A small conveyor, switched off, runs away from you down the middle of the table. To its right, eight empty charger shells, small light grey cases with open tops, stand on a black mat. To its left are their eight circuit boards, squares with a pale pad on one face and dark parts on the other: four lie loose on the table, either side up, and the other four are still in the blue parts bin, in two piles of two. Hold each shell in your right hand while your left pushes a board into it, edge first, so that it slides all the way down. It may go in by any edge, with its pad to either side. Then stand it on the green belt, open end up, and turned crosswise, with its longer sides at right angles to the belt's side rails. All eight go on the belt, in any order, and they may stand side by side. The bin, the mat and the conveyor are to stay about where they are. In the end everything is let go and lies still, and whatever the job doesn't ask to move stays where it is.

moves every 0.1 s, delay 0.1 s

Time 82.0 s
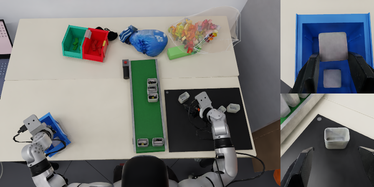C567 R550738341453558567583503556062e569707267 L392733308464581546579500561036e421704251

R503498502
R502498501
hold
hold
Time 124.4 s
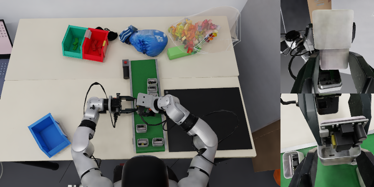C567 R493725329433573516515492599047e551694289 L492715329600501500500494600037e443704285

L499503499
L499502499
L499502500
hold
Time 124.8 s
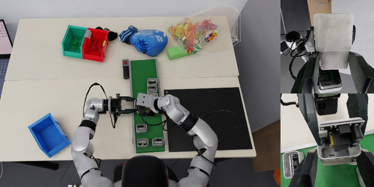C567 R493725329433573516515492599047e551694289 L492716329600501500500494600037e443704285

hold
hold
L499501500499500500515
L499501500500500500515
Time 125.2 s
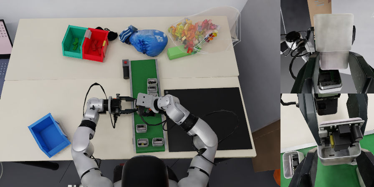C567 R493725329433573516515492599047e551694289 L492716329600501500500494600040e443704285

L500500500500500500511
hold
hold
hold
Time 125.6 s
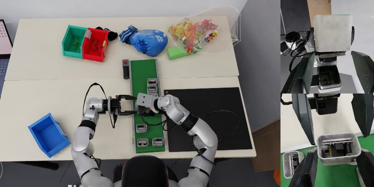C567 R493725329433573516515492599047e551694289 L492716329600502500500495600050e443704285

hold
L487499500490499500500
L474497500480497501500
R503499502502509508490 L465495500465490502500
R506499504504518516490 L464494499456484502500
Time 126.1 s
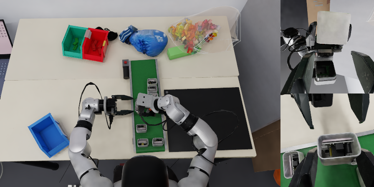C567 R493725329433572517517492598047e552695288 L486715329600503504496509600050e439702283

R508496505508530524490 L474496497451477500500
R509489508513538529490 L483498496451473498500
R513485510516544527490 L489498495452470495506
R516482512518548523490 L490495496454469492506
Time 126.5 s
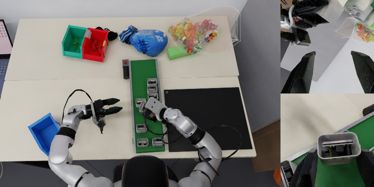C567 R497728331430552549555494584047e557709279 L474714329594514531467559574052e427693273

R519482512512551513490 L490494496456467488505
R522487511502553505490 L489492497458466485500
R522497507488549499490 L490492497462466482500
R522509503478544496490e427508511 L490491499465466480500
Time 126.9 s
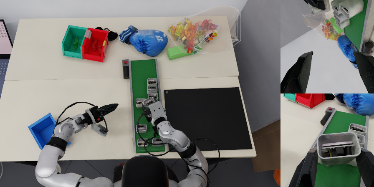C567 R504723336475537589596501527047e545723272 L468713328575529559458590510058e421686263

R518523501479531496490e449504503 L491494500472471482500
R514536499484520496490 L491495500478476485500
R509535499493510496490 L494498501488486491500
R499529498498503498490 L496499501495493496500
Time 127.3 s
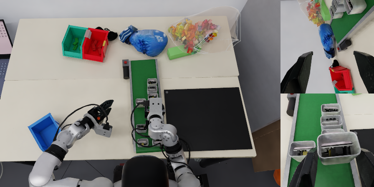C567 R510730337502555583600501497047e531726273 L466711328562534570475594476058e420682258

R492521497 L498500501
R492517498
R491513498 L498500501
R491511497 L497500501
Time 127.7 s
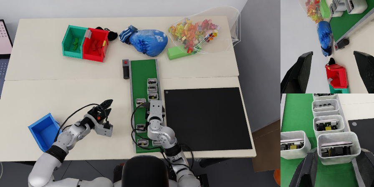C567 R511738337505556582600500494047e533728270 L466711328561535571478594473058e420681257

R492508497 L498499501
R492507497
R493505497
R492503497
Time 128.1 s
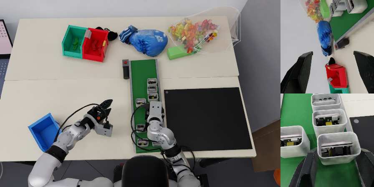C567 R511741337505556583600500494047e534728269 L466711328561535571478594473058e420681257

R493501497
R492501497
R492500497
R492500497
